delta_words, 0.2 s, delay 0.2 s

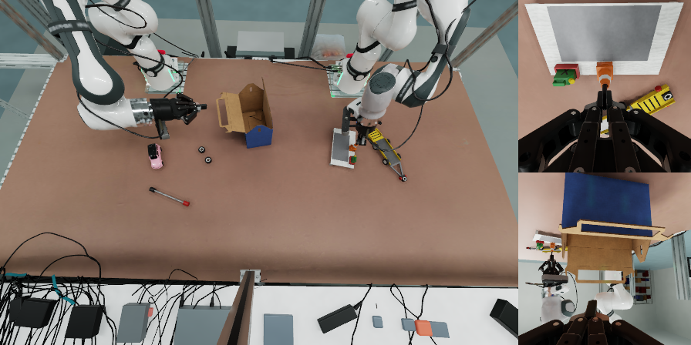R -203 628 468, 87 35 35, -37 -1 93, 0. L 465 824 431, 25 97 -5, 21 0 98, 7. Camera 932, 1 95 32, 100 -1 0

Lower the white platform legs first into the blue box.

R right 0 L left 17 up 59 away 3 tipaway 1 ccw 1 close 7
